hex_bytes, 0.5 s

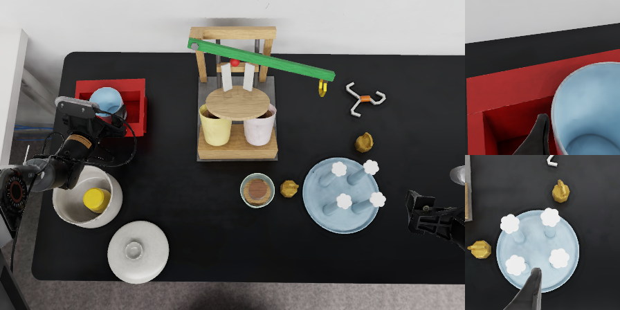R 316 532 84, 6 84 54, 99 0 -11, 86. L -295 788 353, 19 49 85, 97 1 -23, 75. Camera 859, 0 96 28, 100 0 0

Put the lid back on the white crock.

8008008008008008002607E88116947FD7F180128B
